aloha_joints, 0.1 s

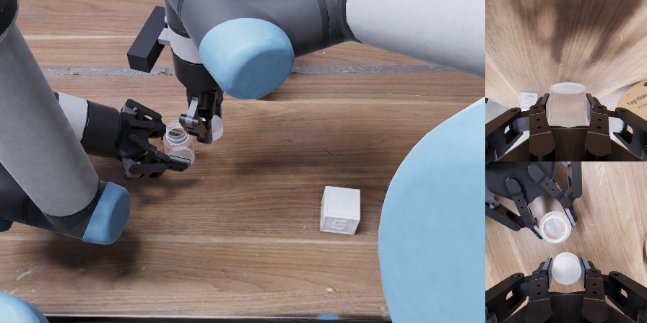R joints -155 -90 121 -121 -90 -49, 341 54 140, 0 0 -100, 96 -28 0, 34. L joints -195 -67 153 -208 -138 -130, 339 107 74, 15 -81 -57, 98 18 0, 41. Camera -122 -1 722, 56 1 -83, 1 -100 0
[-3.409, -1.163, 2.673, -3.634, -2.403, -2.264, 0.49, -2.711, -1.569, 2.112, -2.116, -1.572, -0.848, 0.40]

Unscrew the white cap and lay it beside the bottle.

[-3.409, -1.127, 2.676, -3.669, -2.406, -2.263, 0.02, -2.735, -1.554, 2.163, -2.176, -1.569, -0.879, 0.00]
